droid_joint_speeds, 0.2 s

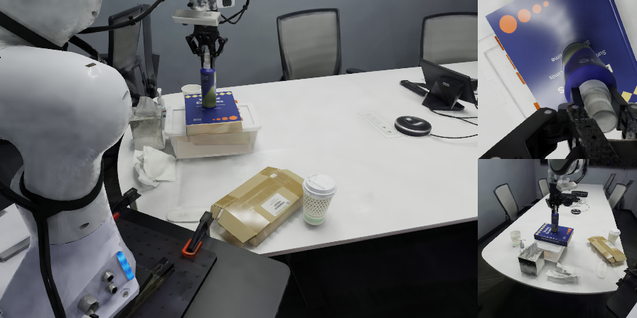R joints 5 39 8 -82 -7 122 9, 712 141 318, 0 0 -100, -8 100 0, 28. Camera -231 -366 674, 76 32 -57, 39 -92 0

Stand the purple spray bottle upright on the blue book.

[0.01, -0.02, 0.00, 0.07, 0.00, -0.10, 0.01, 0.43]
